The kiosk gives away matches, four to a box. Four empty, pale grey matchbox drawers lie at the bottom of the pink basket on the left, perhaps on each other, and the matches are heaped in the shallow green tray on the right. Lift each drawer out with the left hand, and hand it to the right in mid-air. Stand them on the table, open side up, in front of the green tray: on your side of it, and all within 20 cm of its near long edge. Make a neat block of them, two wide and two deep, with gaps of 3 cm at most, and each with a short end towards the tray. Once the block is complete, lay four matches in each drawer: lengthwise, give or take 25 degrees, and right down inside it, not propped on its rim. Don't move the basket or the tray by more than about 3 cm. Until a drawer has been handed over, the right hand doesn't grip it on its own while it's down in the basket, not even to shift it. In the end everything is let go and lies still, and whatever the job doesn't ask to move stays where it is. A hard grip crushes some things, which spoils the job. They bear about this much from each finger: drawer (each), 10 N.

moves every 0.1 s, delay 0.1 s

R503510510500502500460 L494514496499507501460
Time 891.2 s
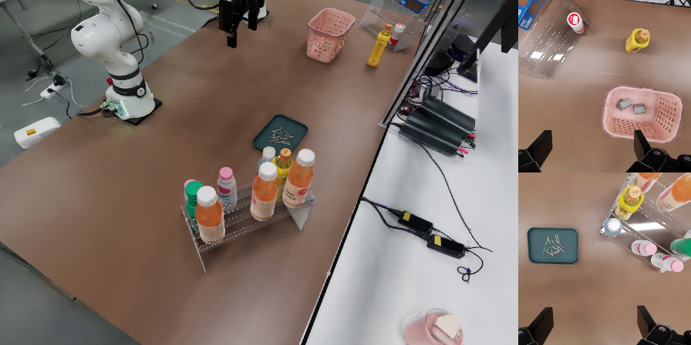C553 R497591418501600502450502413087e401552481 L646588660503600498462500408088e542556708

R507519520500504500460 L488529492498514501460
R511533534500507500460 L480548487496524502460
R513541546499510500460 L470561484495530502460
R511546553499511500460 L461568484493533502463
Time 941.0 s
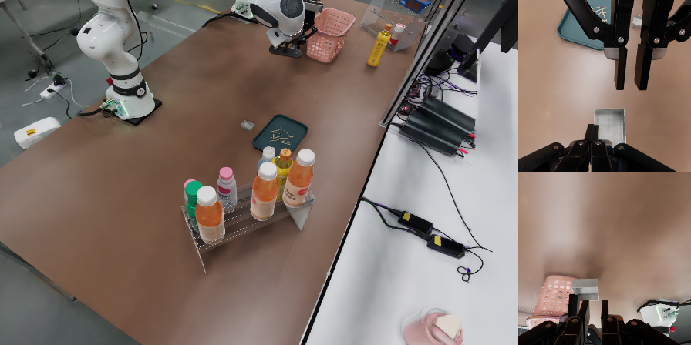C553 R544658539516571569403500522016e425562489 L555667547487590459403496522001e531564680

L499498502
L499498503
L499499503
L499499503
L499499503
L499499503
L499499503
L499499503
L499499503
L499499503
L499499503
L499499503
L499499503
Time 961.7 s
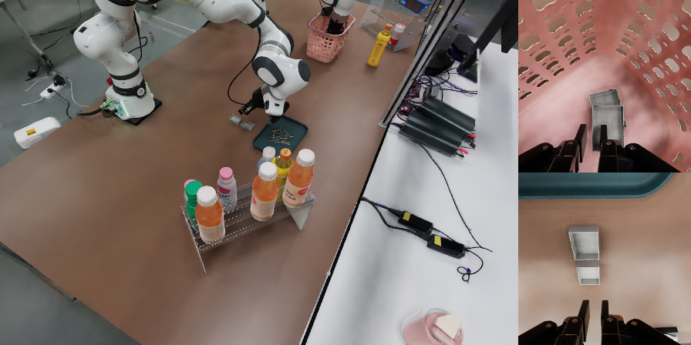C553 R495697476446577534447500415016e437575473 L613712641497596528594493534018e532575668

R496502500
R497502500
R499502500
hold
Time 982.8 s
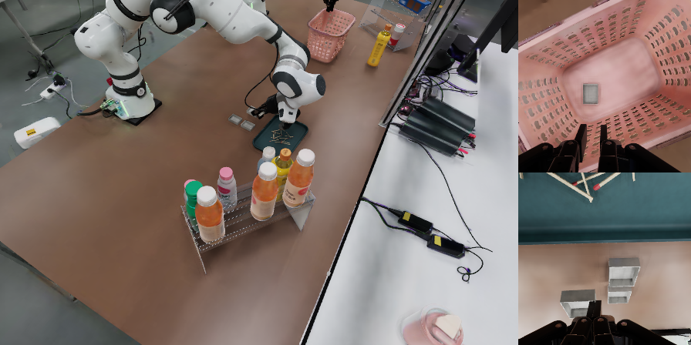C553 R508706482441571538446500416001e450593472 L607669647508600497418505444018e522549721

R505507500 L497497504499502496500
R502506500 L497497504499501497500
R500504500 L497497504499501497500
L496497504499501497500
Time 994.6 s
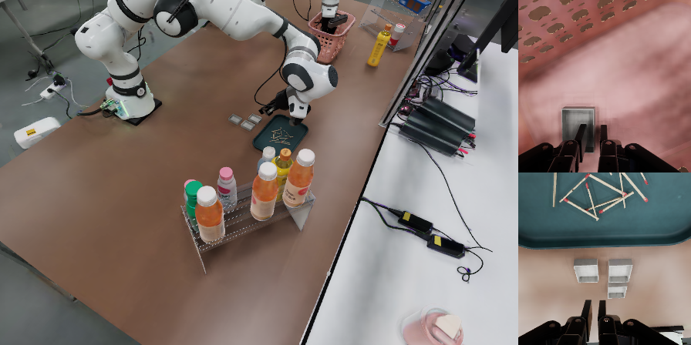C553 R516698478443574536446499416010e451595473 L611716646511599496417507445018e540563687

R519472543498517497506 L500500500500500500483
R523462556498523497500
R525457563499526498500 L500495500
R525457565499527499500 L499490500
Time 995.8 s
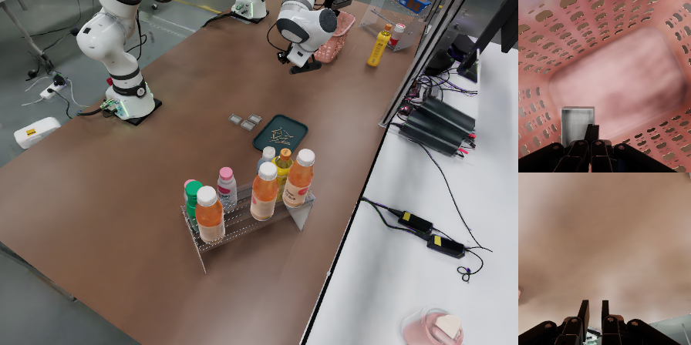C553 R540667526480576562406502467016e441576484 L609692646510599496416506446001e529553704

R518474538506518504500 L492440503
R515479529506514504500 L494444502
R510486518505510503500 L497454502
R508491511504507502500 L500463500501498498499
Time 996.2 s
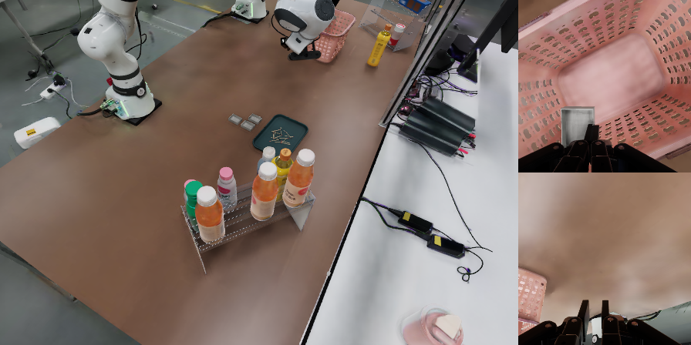C553 R545661536489573567402502482016e439574487 L606674647508600495416504446001e523549720

R506493507503505502500 L503477499501498497499
R505493506503504502500 L506487497502498497499
R505493506503504502500 L508494496502497496499
R505493506503504502500 L509496496503497496499
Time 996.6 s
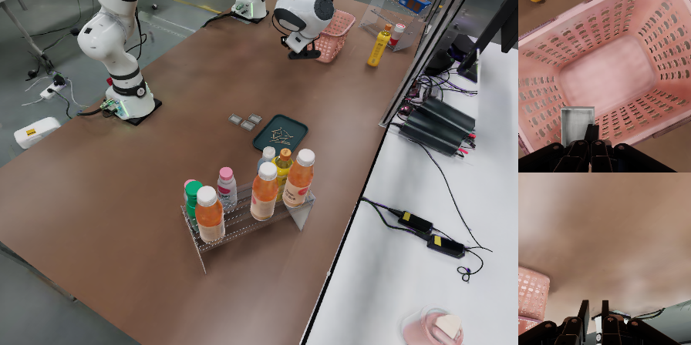C553 R546660537490573568401501484016e439573487 L604668648508600494416503446001e520548726

R504494505503503501500 L509496496503497496499
R504496503 L509497496502498497499
R503498501 L509497496502498497499
R502499500 L508498497
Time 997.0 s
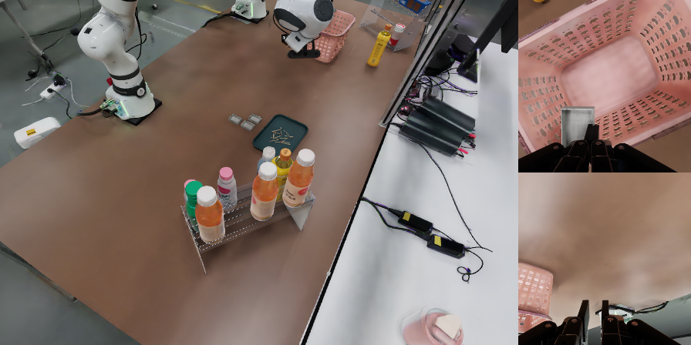C553 R546659539491571570401500487016e439573487 L605667648509599495416505446001e520548726

L507499498
L505501499
L503503500
L502503501
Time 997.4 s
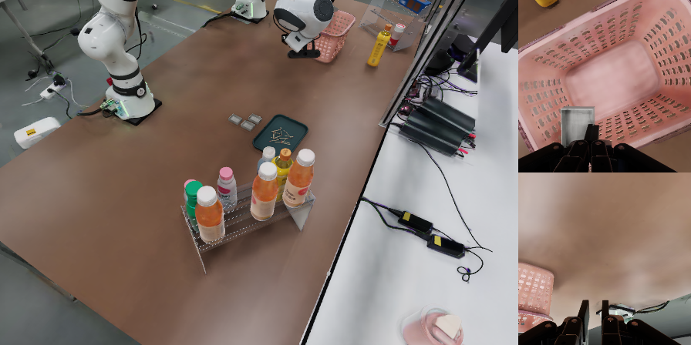C553 R547659539491571570401500487016e439573487 L606666647511599496417507445001e520548726

L501502501
hold
hold
hold
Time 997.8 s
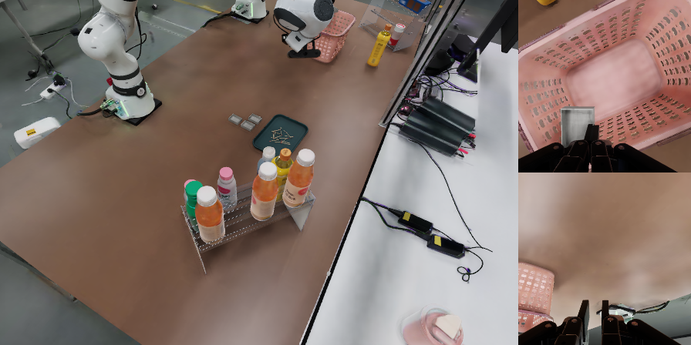C553 R547658539491571570401501487016e439573487 L606667647511599497417507445001e521548724

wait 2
L491499489499502501499
L483499477499503501499
L471499459499505502499
L462500445499507502499
L457501436499507503499
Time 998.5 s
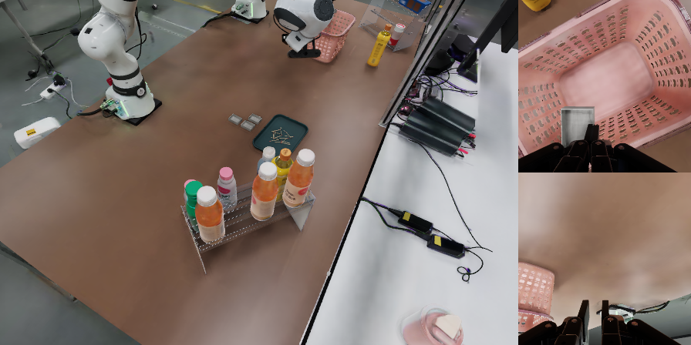C553 R547658539492571570401501487016e439573487 L602666641512599496415508448001e520548723

L456503432499507504499
L457505432499507504499
L458505433499507504499
L459505434499507504499
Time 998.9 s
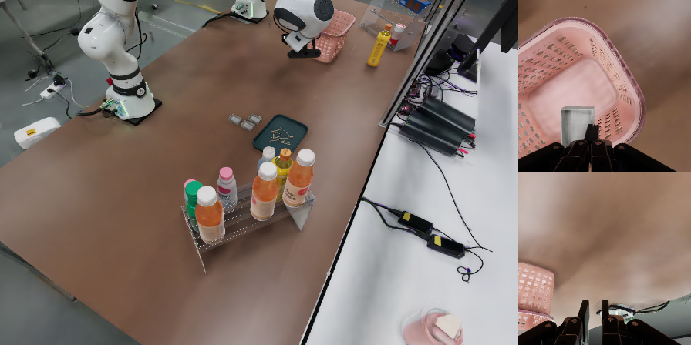C553 R547658539492571570401501487016e439573487 L588666622510599495411507456001e520549716

L458504434499507504499
L458503434499507504499
L458503433499507504499
L458503433499507504499
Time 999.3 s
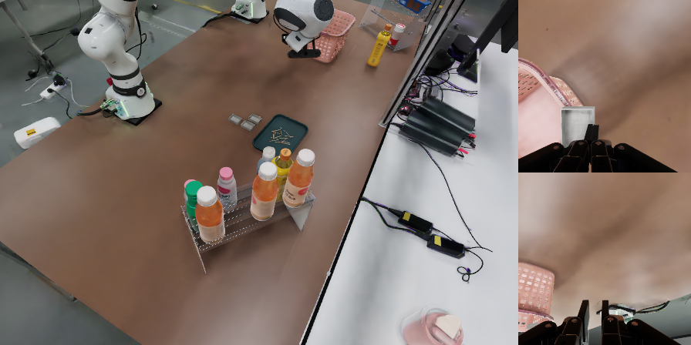C553 R547658539492571570401501487016e439573487 L575666604508599494407506464001e520550706

L458503432499507504499
L458504432499507504499
L458504432499507504499
L458504431499507504499
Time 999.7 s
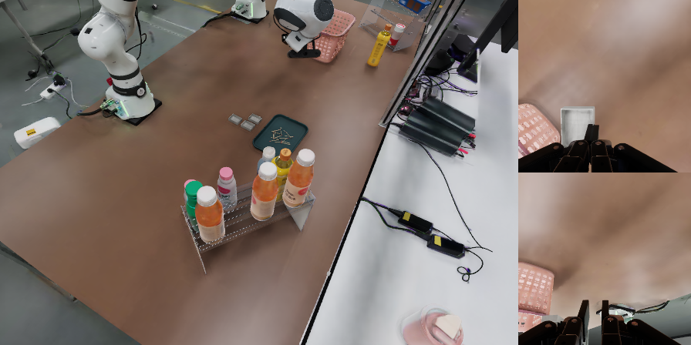C553 R547658539491571570401501487016e439573487 L561666585506600493404504472001e519554695

L458504431499507504499
L459503432499507504499
L460504433499507503499
L465504440499506503499
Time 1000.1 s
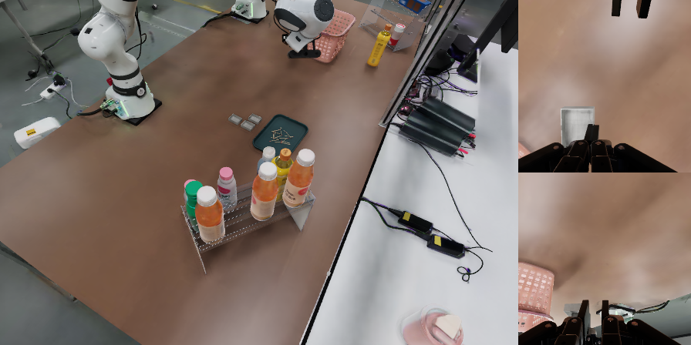C553 R547659539491571570401500487016e439573487 L548666567504600492402503481001e517559683

L469504447499505503499e502527463
L477503459500504504499e503523471
L484502469500503503499
L494501480
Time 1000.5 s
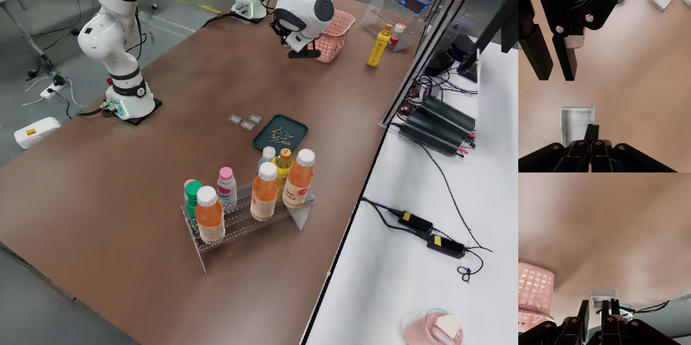C553 R547658539491571570401501487016e439574487 L538667553502600492401501487001e516566674

L498501488
L499501493
L499501496
L498501496
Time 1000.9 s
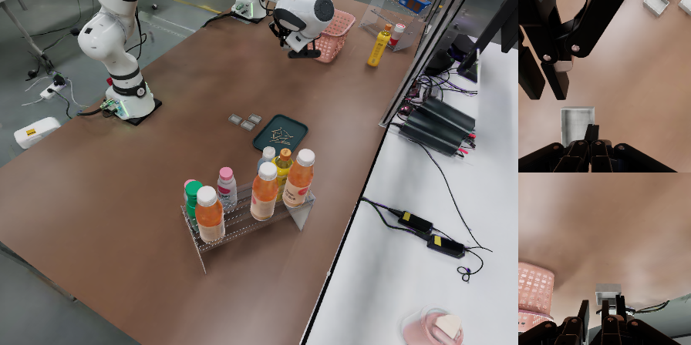C553 R547658539491571570401501487016e439574487 L537667550502600492401501487001e517568671

L498502497
L498502497
L498502497
L498502498
L498501498
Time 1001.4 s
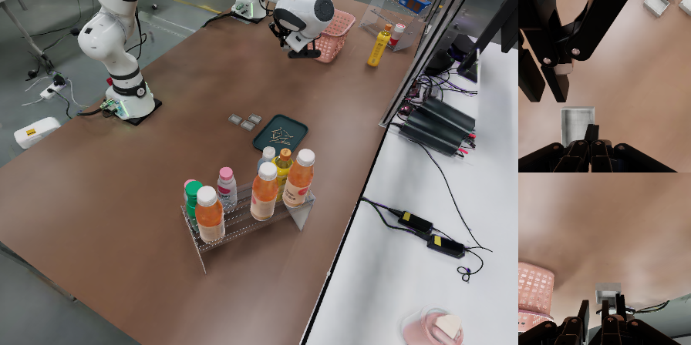C553 R547658539491571570401501487016e439574487 L537667550502600492401501487001e517568670

hold
hold
hold
hold
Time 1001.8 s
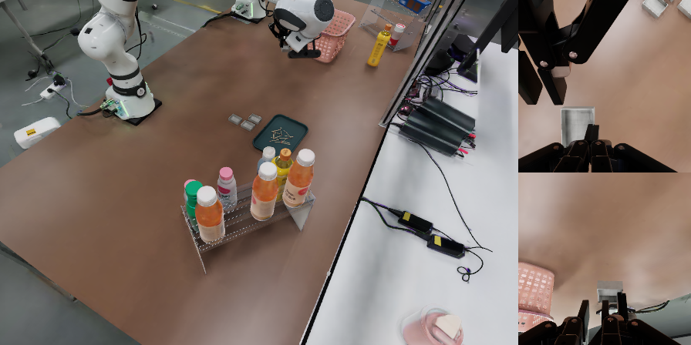C553 R547658539491571570401501487016e439574487 L537667549501600492401500487001e517569670

hold
R499506508499500502500
R498511515499500503500
R497514520499500504500
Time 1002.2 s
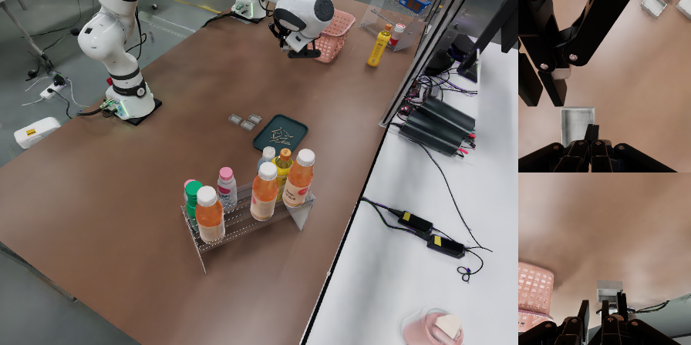C553 R547659539491570570401500487016e439574487 L537667549501600492401500488001e517569670

R499512516499500503500
R501512512
R503511508
R504510507
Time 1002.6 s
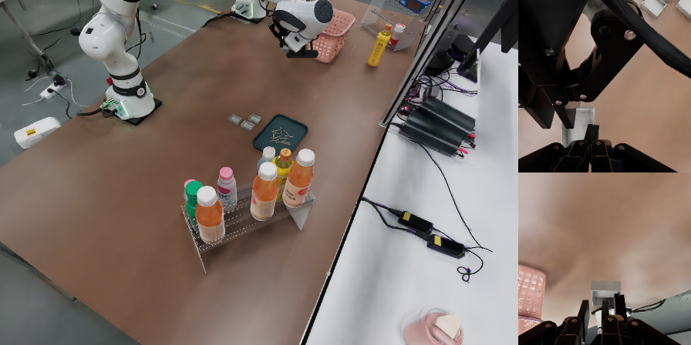C553 R545662545487570570401497485016e441575489 L537667549501600492401500488001e517569670

R505508505
R504508506
R504508506
R503509507
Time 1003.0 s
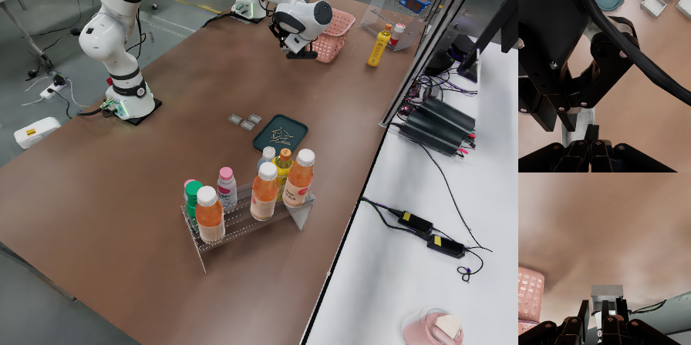C553 R545664546487570570401496485016e441576490 L537667549501600492401500488001e517569670

R503510507
R503508506
R502506504
R502503502
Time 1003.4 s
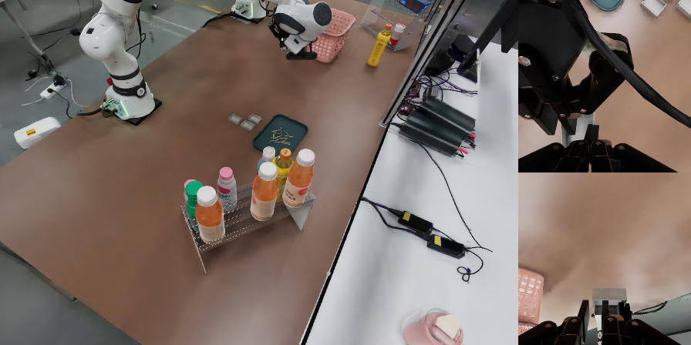C553 R545666548487570570401496485016e442577490 L537667549501600492401500488001e517569670

R502502501
R502502501
R502502501
R501502501
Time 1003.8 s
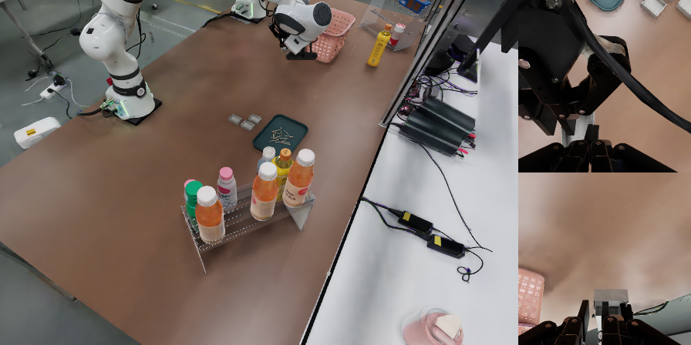C553 R545666548487570570401497485016e442577490 L537667549501600492401500488001e517569670

R499502500
R498502500
R498501499
R498500499
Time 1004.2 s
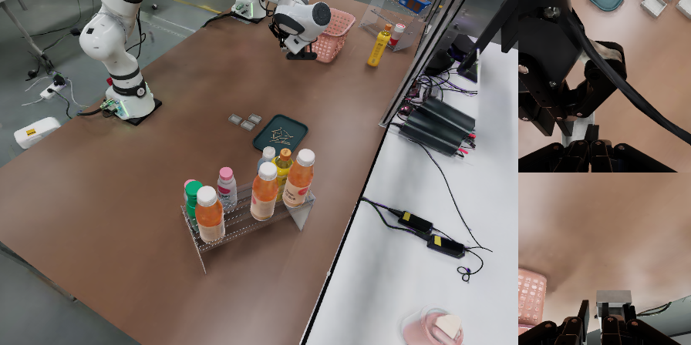C553 R546667549488571570401497487016e442577490 L537667549501600492401500488001e517569670

R499499498
R499498498
R499498499
R499498499
R499498499
R499498499
R499498499
R499498500
R499499500
R499499500
R499499499
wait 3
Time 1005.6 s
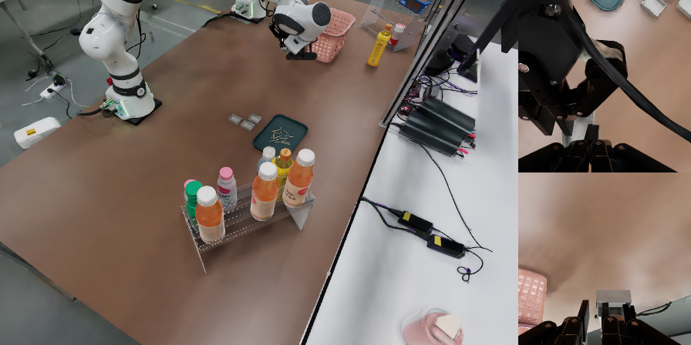C553 R546667548489571570401497487016e442576490 L537667549501600492401500488001e517569670

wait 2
R498500499500500500484
R499500499500500500484
R499500500500500500485
hold
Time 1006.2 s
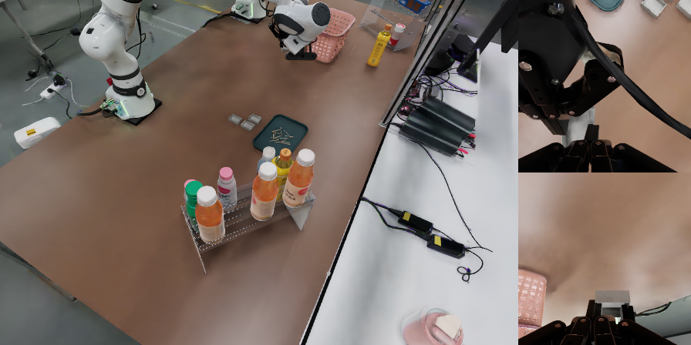C553 R546667548489571570401497487001e442576490 L537667549501600492401500488001e517569670

hold
hold
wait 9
L501500501500500500517
L501500501500500500517
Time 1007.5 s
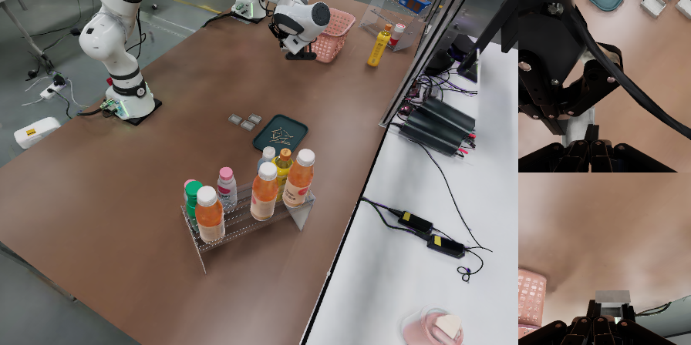C553 R545667548489571570401497487001e442576490 L537667549501600492401500488001e517569670

L500500501500500500517
hold
L498499500
L498499499
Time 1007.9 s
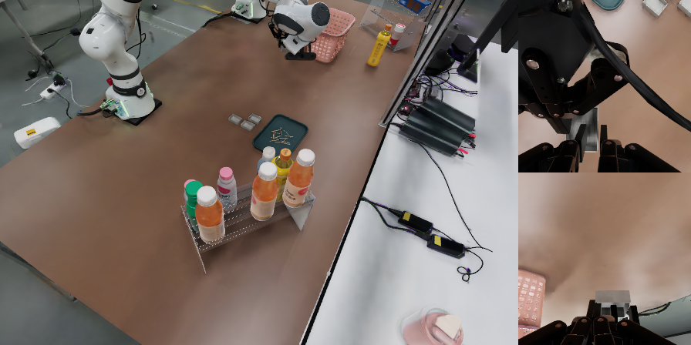C553 R545667548488571570401497487001e442576490 L537667549501600492401500487018e517568670

L498499499
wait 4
L500488502
L500476504
L496473525
L494475544
R503501483 L491480564
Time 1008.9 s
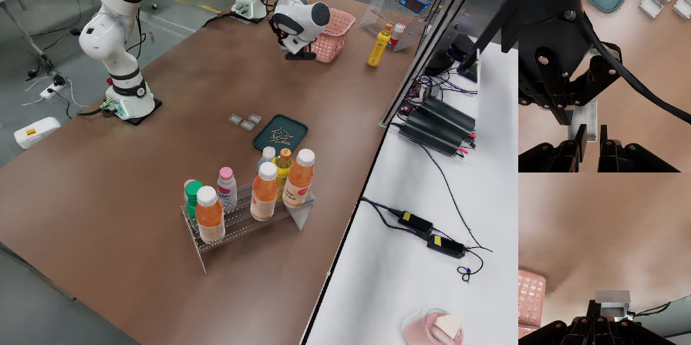C553 R545667548488571570401497487001e442576490 L536662551500600491401499488018e516566674

R504501466500498500499 L489483577
R492509450499491499499 L489481581
R478516441497484498499 L490480581
R463525442496477498499 L492480575497500498500
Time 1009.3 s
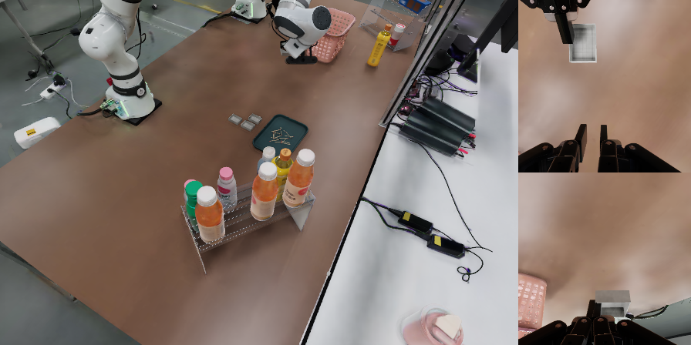C553 R544668540487571569401498484001e441576488 L533656572498600494401498487018e515556690

R453531448495473498499 L494481569497500497500
R447535454496471498499 L497484555497500497500
R444537456497470499499 L500487542498500496500
R442537455498470500499 L503492523498500496500
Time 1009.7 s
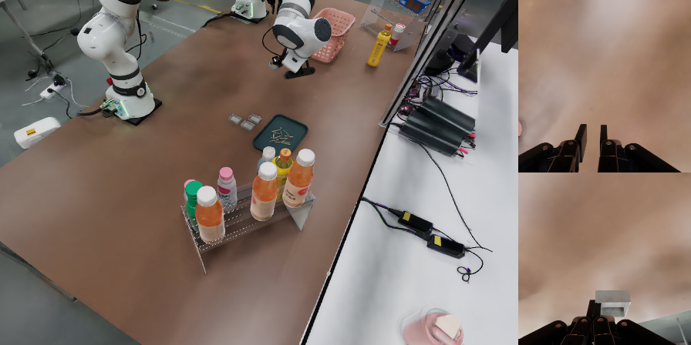C553 R532676524473575561408500460001e441576484 L530651592497600493401496488018e513549710

R442535453499469501499 L506496509498500496500
R442534452501469502499 L507498500498499496500
R443534452502470503499 L508498495498499496500
R449537457503473504499 L508497493498499496500
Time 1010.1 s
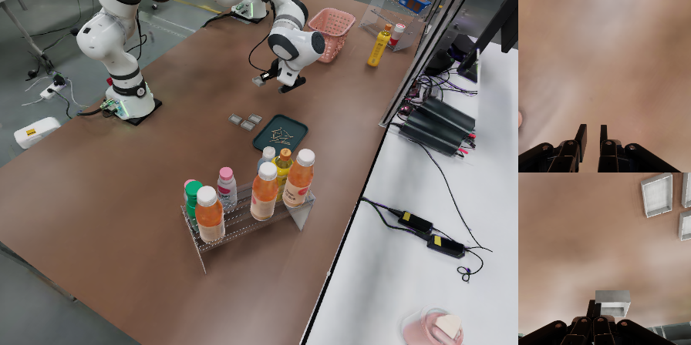C553 R515686511456575549425499434001e441576482 L529650598497600493401496488018e513548717

R454541461504476504499 L508496493498499496500
R466544471504481504499 L506497494499499497500
R475546478503486504499 L504498496
R486543486502491503499 L502498497
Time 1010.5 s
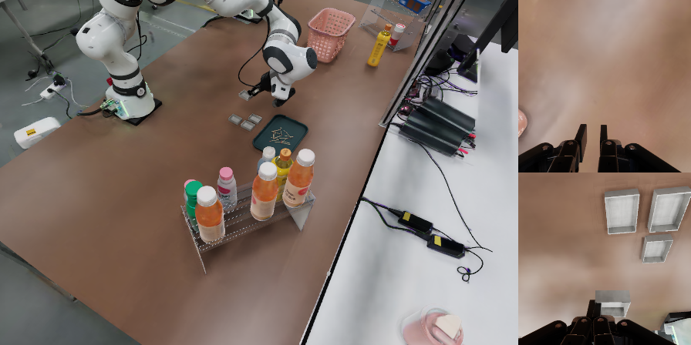C553 R502696502444572541441500419001e442578480 L530650597500600492401499489018e513548717

R493541490501494501499 L501498497
R498530493500496500499 L501498498
R500519493499496500499 L501498498
R501510493499496500499 L501499498
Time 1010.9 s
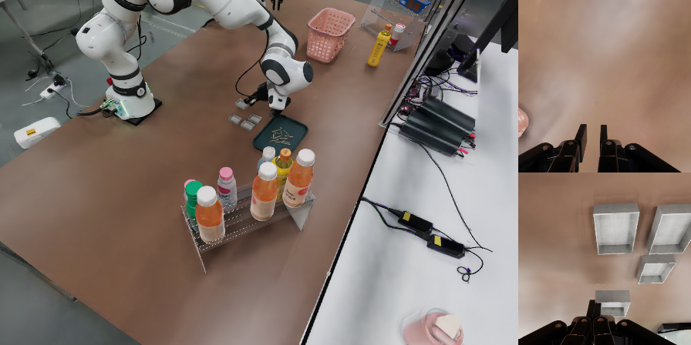C553 R499706500441570540444501417001e445583479 L531650597500600491401499487018e513548717

R502506493499497500499
R502506493499497500499
R502506494499497500499
R502505495
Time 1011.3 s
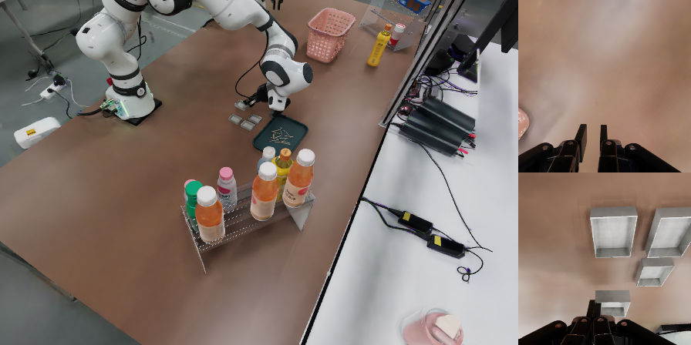C553 R499707500441571539445500417001e446583479 L531649596501600491401499487018e513548717

R503505497
R502504499
R501503501
hold
